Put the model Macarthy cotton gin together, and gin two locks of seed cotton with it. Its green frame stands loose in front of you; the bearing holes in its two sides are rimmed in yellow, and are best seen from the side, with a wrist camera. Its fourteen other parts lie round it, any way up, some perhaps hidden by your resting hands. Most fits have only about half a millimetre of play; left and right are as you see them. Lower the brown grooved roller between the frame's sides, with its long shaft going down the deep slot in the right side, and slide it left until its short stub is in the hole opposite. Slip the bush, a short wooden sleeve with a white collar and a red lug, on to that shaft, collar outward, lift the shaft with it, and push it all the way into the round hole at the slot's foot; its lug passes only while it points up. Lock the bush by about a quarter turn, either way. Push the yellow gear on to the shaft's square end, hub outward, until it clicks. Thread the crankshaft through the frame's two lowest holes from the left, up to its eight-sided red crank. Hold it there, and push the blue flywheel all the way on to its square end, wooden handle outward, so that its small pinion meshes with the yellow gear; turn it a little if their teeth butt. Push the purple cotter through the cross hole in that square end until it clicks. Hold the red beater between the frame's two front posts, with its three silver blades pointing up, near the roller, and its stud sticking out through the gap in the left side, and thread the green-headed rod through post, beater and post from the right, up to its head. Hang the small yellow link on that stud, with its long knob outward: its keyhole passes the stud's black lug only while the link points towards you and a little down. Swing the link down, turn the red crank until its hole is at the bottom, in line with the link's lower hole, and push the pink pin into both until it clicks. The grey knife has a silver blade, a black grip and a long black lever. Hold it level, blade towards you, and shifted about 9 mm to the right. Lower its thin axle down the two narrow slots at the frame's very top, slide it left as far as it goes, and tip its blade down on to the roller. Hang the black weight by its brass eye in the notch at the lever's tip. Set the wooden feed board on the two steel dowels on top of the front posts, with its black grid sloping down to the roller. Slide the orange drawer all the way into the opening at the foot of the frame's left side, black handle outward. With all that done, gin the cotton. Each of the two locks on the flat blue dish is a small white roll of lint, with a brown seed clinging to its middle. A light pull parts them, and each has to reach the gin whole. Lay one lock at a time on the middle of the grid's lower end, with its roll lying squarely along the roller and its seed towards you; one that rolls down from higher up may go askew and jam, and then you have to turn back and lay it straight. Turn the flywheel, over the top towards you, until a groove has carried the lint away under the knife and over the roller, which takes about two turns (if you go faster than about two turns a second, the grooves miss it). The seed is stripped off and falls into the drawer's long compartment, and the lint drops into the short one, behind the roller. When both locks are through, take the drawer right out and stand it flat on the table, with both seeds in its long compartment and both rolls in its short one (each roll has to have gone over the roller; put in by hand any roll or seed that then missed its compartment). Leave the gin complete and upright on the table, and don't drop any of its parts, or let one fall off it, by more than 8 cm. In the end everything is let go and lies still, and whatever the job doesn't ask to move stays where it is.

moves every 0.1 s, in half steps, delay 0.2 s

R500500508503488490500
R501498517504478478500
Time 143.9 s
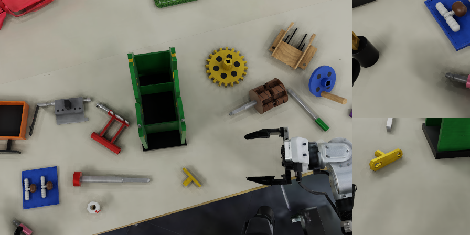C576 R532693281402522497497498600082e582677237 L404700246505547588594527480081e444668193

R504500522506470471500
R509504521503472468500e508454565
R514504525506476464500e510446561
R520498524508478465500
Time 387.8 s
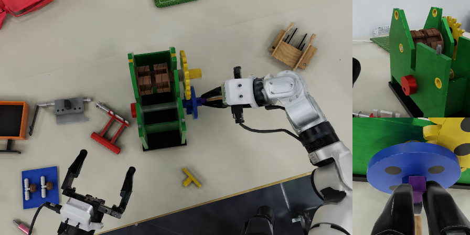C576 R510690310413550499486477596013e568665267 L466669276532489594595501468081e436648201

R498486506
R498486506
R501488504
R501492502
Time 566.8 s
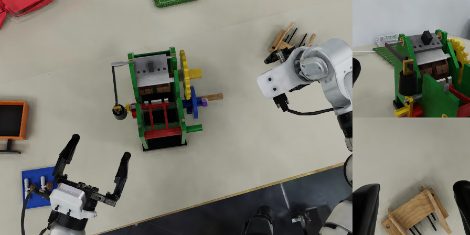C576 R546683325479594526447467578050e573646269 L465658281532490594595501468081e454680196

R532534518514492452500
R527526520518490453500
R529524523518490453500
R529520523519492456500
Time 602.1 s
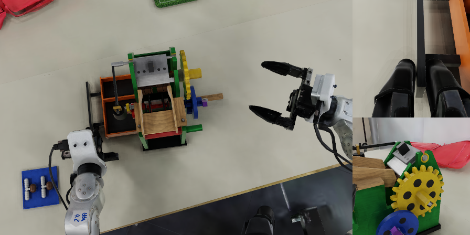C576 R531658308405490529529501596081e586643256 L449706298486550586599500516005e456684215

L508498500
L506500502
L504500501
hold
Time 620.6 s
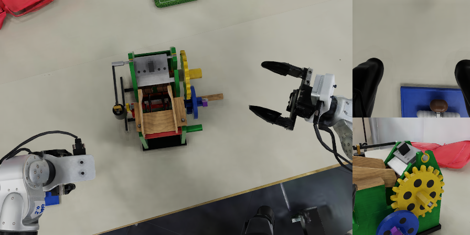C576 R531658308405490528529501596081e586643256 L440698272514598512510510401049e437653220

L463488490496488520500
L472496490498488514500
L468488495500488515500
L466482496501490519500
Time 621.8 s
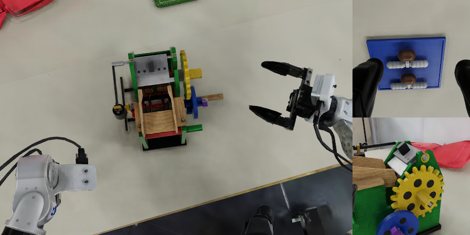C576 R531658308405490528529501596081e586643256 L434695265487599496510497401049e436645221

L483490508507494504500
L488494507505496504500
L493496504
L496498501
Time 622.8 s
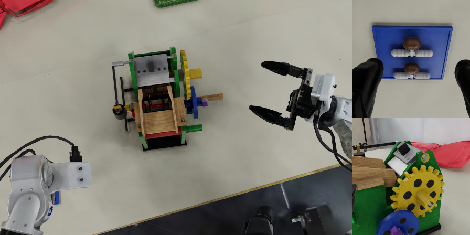C576 R531658308405490528529501596081e586643256 L432694266485599499513501401049e436645220

L477540506498498499492
L483538501
L490536499
L494536498
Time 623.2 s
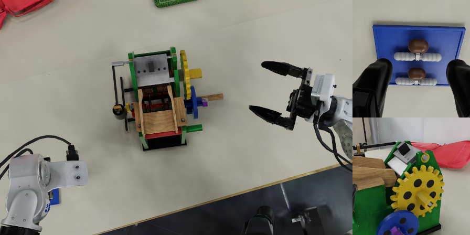C576 R531658308405490528529501596081e586643256 L428700267485599499515501401037e436647222

L494530500
L496526501
L498518499e500494506
L501516498e501494504
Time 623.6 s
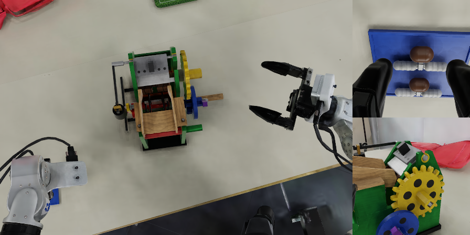C576 R531658308405490528529501596081e586643256 L427704267485599499515501401037e436649222

L504520495
L504516495
L505516497
L505518497
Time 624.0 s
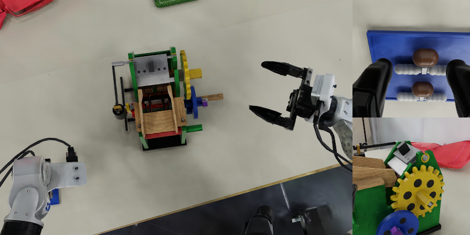C576 R531658308405490528529501596081e586643256 L426707267483599499514501401037e437649223

L505516497
L505510497
L505504497
L505504497
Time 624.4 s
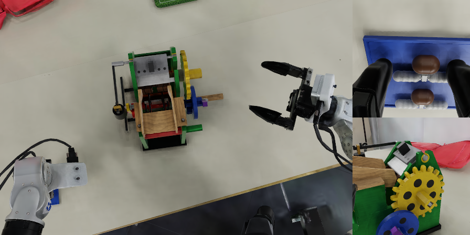C576 R531658308405490528529501596081e586643256 L426708267483599499515501401037e437650223

L505504497
L505504497
L504502499
hold
hold
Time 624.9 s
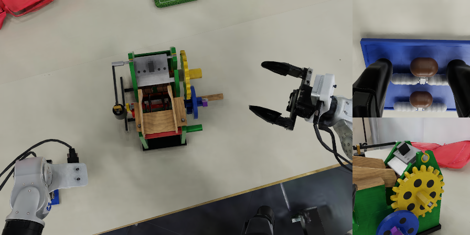C576 R531658308405490528529501596081e586643256 L426709267484599498514501401037e437650223

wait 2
L500500500502500501495
L500500500502500501495
L498500499500500500495
L498498499500498500495
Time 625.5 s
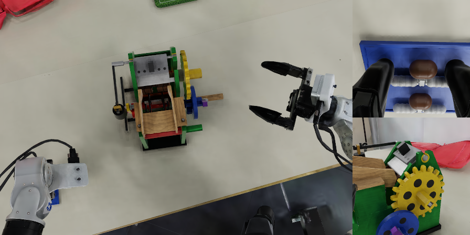C576 R531658308405490528529501596081e586643256 L426709267484599499514501401032e437650223

L498498499500498500495
L499498502500500500495
L499500502500500500495
L499500502502500501495
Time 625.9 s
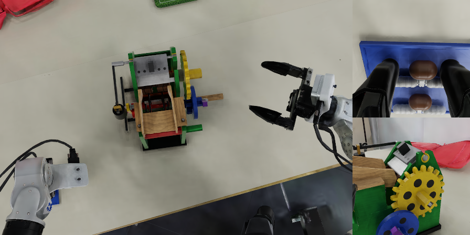C576 R531658308405490528529501596081e586643256 L426709267484599498515501401026e437650223

L499500502502500501495
L502500501500500500495
L500500500500500500495
L500500500500500500495
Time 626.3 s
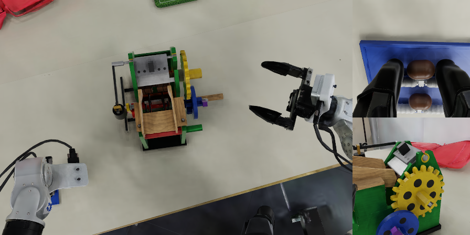C576 R531658308405490528529501596081e586643256 L426709267484599498515501401019e437650223

L500500500500500500495
L500500500500500500495
L500500500500500500508
L500490500
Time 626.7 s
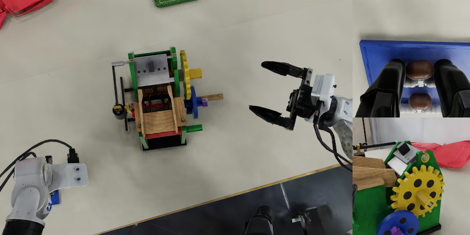C576 R531658308405490528529501596081e586643256 L426709267484599498515501401018e437650223

L500480500
L500456500
L499438502
L502454501
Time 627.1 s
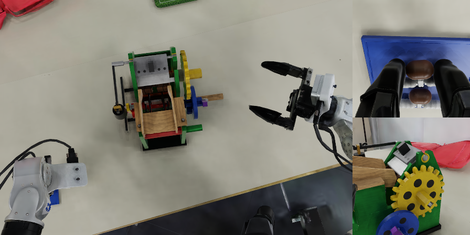C576 R531658308405490528529501596081e586643256 L426707267484599499515501401018e437649223

L504482501
L504496499
L500498500
hold
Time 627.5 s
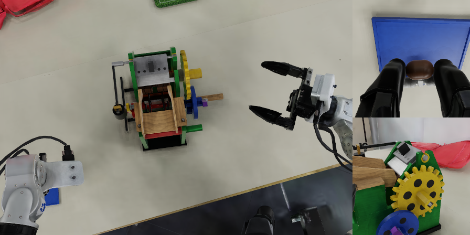C576 R531658308405490528529501596081e586643256 L426701267484599499515501401018e436646222

L502484515504516499500
L502470530509530498500
L502462538511542497500
L500462537511544499500
L503460534511544499500
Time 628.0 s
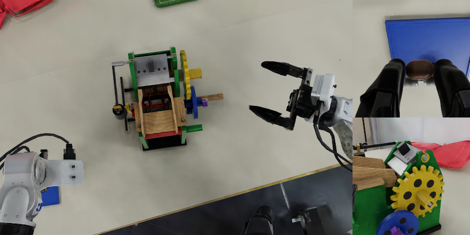C576 R531658308405490528529501596081e586643256 L427697270485599504504504400018e436645222

L506460531508544500500
L509458527510546501500
L512458524510546503500
L515458521510546503500
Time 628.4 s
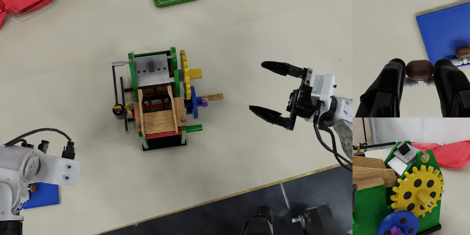C576 R531658308405490528529501596081e586643256 L428690276489599513478510403018e437643224

L517456521510544503500
L522456519509544505500
L527456516509544505500
L533456516509544507500
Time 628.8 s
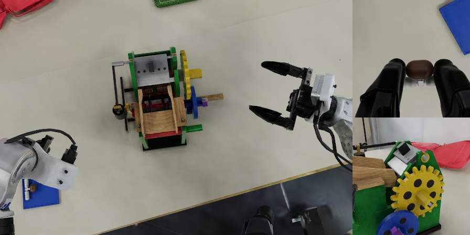C576 R531658308405490528529501596081e586643256 L431682280493597522453516413018e437640226

L537454517509544507500e507474510
L545452517510544509500e507472510
L551458512508544509500
L562466509505544512500
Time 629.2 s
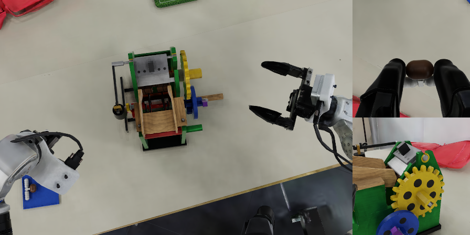C576 R531658308405490528529501596081e586643256 L437671285494595532429519432018e438637228

L569460512507544512500
L578460512507540512500
L580464512507538512500
L566474510504528509500e514472516
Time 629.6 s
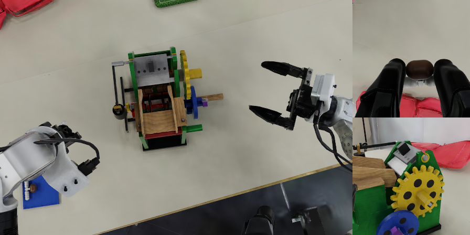C576 R531658308405490528529501596081e586643256 L447664287496593537413515453018e440633230

L567482513503524511500e517470520
L571492514501522513500
L577500514499522512500
L573502523501518511500
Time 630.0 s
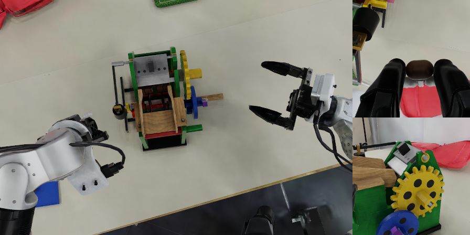C576 R531658308405490528529501596081e586643256 L458659289496591542406510468018e443629233

L570506531503514511500
L571510537503512511500e546482544
L542506529502506509500e534478526
L535512529500502506500
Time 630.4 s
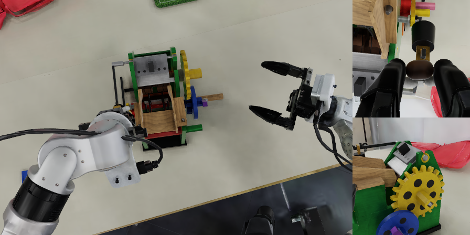C576 R531658308405490528529501596081e586643256 L475659294496590543402504483018e449628241

L535522529501502504500
L545520532503504505500
L533512528
L520516524
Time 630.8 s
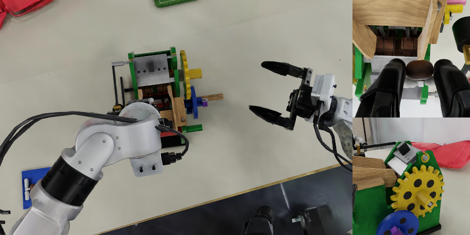C576 R531658308405490528529501596081e586643256 L482662298496590543401502487018e454626246

L508518523501498502500
L505520520
L499518516e511498505
L501516513e509496505
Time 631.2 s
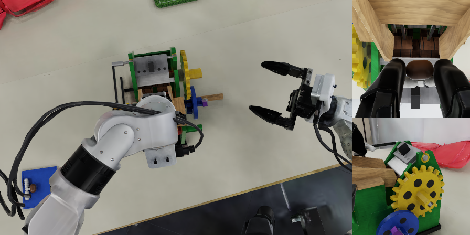C576 R531658308405490528529501596081e586643256 L487665302495590544401501487018e459627250

L497512510
L497508510
L497508510
L497510510
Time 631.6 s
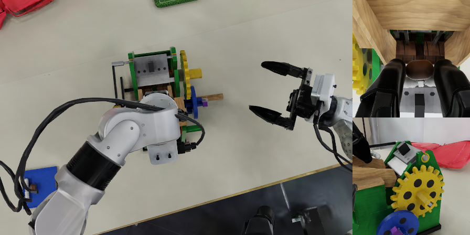C576 R531658308405490528529501596081e586643256 L487667303495590544401501487018e460627251

L497514510
L495510509
L496506505
L495502503
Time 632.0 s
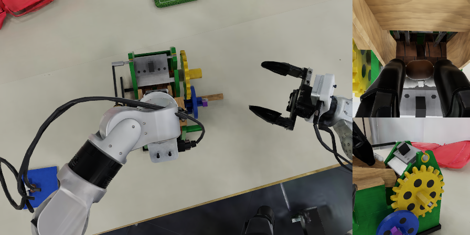C576 R531658308405490528529501596081e586643256 L488669304495590544401501487018e460628251

L497502503
L497502503
L497502503
hold
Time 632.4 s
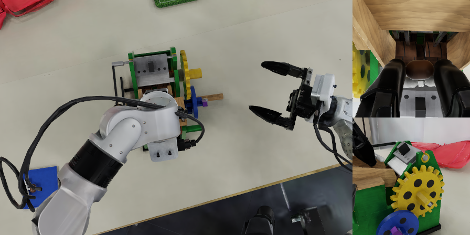C576 R531658308405490528529501596081e586643256 L487669304495590544401501487018e461628251

hold
hold
hold
L499506504
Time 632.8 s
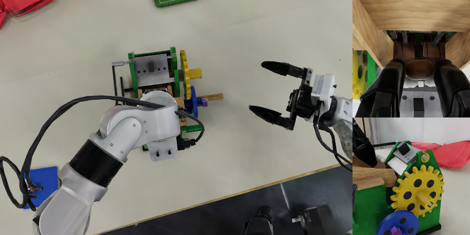C576 R531658308405490528529501596081e586643256 L487669305494590544401500487018e461628251

L498514506
L496520507
L495522509499500502500
L495522509
L495522509
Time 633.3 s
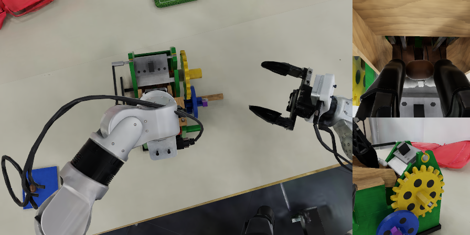C576 R531658308405490528529501596081e586643256 L487672306494590544401500487018e461629252

L495522509
L497522510
L498514506
Re504510495 L498508501
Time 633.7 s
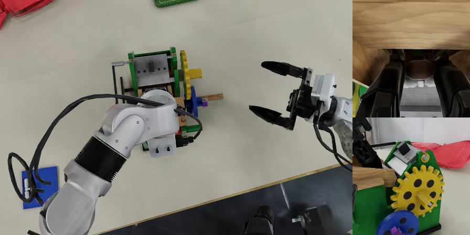C576 R531658308405490528529501596081e586644256 L486675307494590544401500487018e462631253

Re504510495 L498504499499500502514
L498504499499500502506
R496490501 L501504498
L501504498
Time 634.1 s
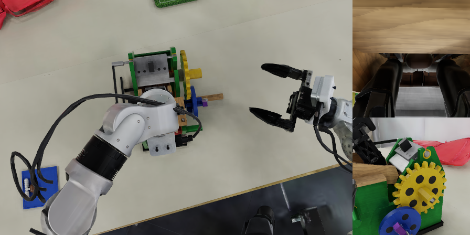C576 R531658308404490528528501596081e587644255 L486676308493589545401499487026e462631253

R502504501 L501504498
L501504498
R492514498507488490460 L502476484
R483526493512478481460 L504450472
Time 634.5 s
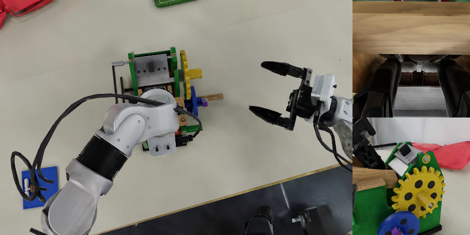C576 R531658308405490528528501596081e586645256 L486676308493589545401499487025e462631253

R487524494511480482466 L507452475
R494526498510484480485 L492450477500498494500
R494530500509484477495 L472446473500496494500
R493532502510484478500 L465438471500496494500
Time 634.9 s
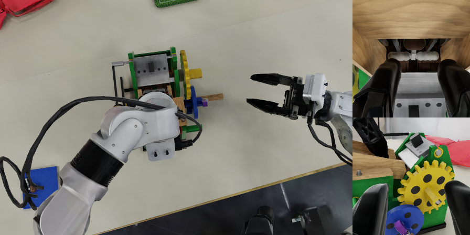C576 R529661307401497517517492598035e585647258 L485670304492590544401497487025e459628250

R502540507509490476500 L456450471498496493525
R510546515510496474500 L448460472496496493525
R513550520511500470500 L437462474498494491515
R510536515508500479500 L461472485500498494500
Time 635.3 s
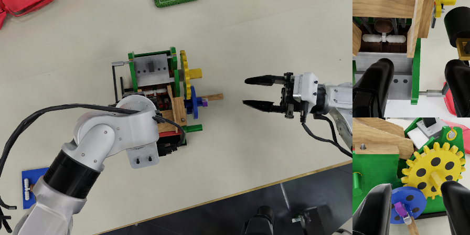C576 R528666308401508510508485599034e583649261 L477663300492590543402499483041e455625246

R507528510512500481500 L459478482500494492500
R502526509516500480500 L448482477499490487500
R499530510519500476500 L432480470499484483500
R498522508513500485500 L458488480499490487500
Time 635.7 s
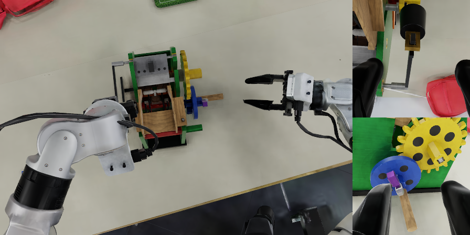C576 R529674310403523511505477597034e581650263 L465658296492591541403502477049e450624240

R495524505518498482500 L462504481496484484500
R491528504525496478500 L451520476495476482500
R491524502522496481500 L458516480495478482500
R487530496523494477500 L463522483495474482500
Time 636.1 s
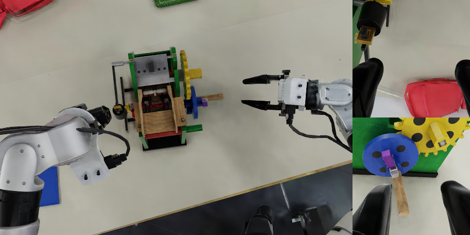C576 R529678312406532513502468595034e580650263 L456658292494592539405508468049e446625236

R479538494526494474500 L463530485493470479500
R474552490530496467500 L456540481491462479500
R479560492533500466500 L459540484491460481500
R486556498534508468500 L463538483491458481500
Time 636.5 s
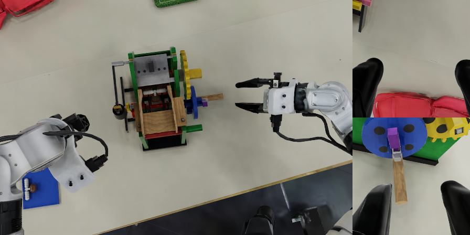C576 R525685311412545518493452587034e580649264 L446665287497594533415515450049e442628231

R492548506535514471500 L465538484491458481500
R497536512536518475500 L464538481490456483500
R498528514538518476500 L466538482492456485500
R500518508525512484500 L464534479492456485500
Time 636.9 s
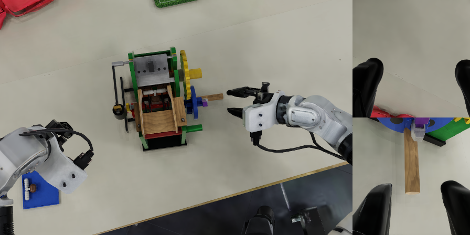C576 R523694312423554534489437577034e581647263 L439673284498597525431517429049e440631229

R501508504513506491500 L467534478491456487500
R501500504 L469532477491456487500
L466532474491454489500
L468530472491456489500
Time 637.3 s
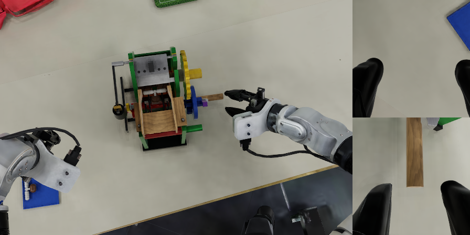C576 R523696313429555543488430570034e581647262 L433680279498598519453516413049e439633227

L469530470490454491500
L470528468491454493500
L468526466491454493500
L481516478493470494500
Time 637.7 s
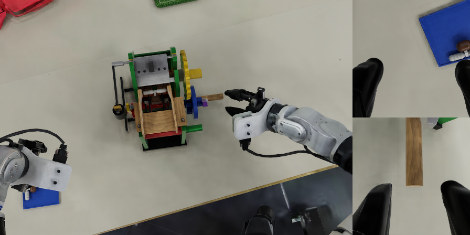C576 R523696313429555544488429570034e581647262 L428685274498599512475512404049e438634225

L485514481495474495500
L483514479495472496500
L482514476495472496500
L488510484497480497500
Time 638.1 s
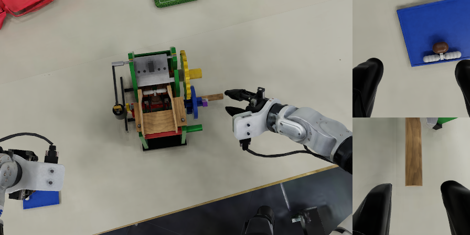C576 R523696313429555544488429570034e581647262 L423689269498600507495507400049e437635223

L489508487497484497500
L491506487497484497500
L490506485497482497500
L490506485499482498500
